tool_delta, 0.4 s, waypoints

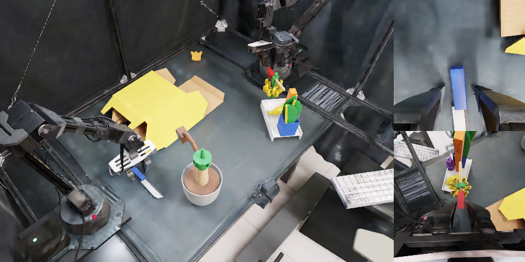R 267 748 902, 16 88 -44, -94 -1 -35, 17. L -201 904 547, -1 100 2, 78 -1 63, 39. Camera 918, 0 78 63, 100 0 0

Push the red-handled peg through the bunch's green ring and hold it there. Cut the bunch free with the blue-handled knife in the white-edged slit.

R499501500500500500483 L500500489501500500501
